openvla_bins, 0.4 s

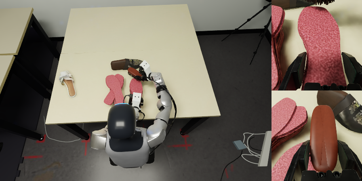R 13 -110 1076, -69 -18 70, 61 -68 42, 43. L 5 47 1046, 8 -57 82, 99 13 0, 59. Camera 1031, -1 -46 -89

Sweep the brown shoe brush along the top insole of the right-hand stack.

138 131 122 129 125 122 0 128 128 128 128 128 128 139
